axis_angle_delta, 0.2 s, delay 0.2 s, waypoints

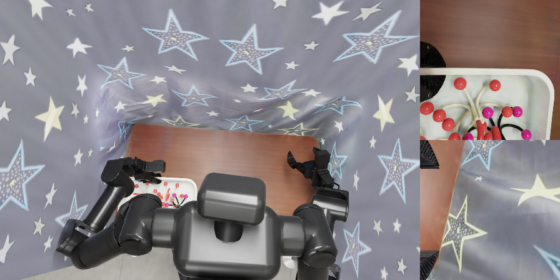R 372 -345 200, 79 19 -58, 23 -97 0, 105. L 214 301 91, -7 -34 -94, -99 -5 9, 6. Camera 3 49 1396, 31 1 -95, 6 -100 1

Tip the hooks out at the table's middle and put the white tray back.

left position: 0.1 -1.0 0.5; rotation: -0.34 0.77 -0.55 1.1; gripper: 0.0
